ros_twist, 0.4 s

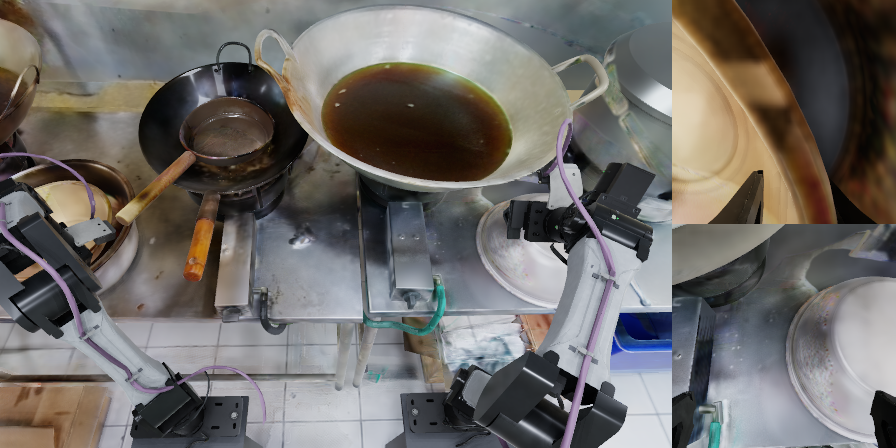R 295 -388 275, 69 -3 -72, -4 -100 0, 90. L 307 543 79, 10 8 -99, -69 -72 -12, 25. Camera -117 4 856, 56 -3 -83, -2 -100 3

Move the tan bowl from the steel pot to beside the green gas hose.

right_twist: {linear: {x: 0.046, y: -0.103, z: -0.020}, angular: {x: 0.05, y: 0.10, z: 0.06}}
right_gripper: {position: 0.090}
left_twist: {linear: {x: 0.003, y: 0.003, z: 0.014}, angular: {x: 0.10, y: -0.08, z: 0.02}}
left_gripper: {position: 0.000}
